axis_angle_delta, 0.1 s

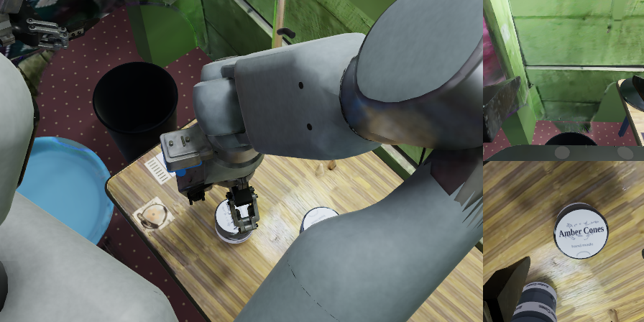R 315 -32 101, 0 0 -100, 65 76 0, 97. L 418 324 243, 92 -26 -29, -28 -96 0, 96. Camera 22 -237 960, 37 25 -89, 55 -83 0

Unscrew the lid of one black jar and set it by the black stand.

right position: -0.2 0.1 -1.8; rotation: -0.72 -0.06 0.69 0.9; gripper: 7.8
left position: -1.4 -3.2 -1.0; rotation: 0.00 -0.04 -1.00 3.5; gripper: 7.8
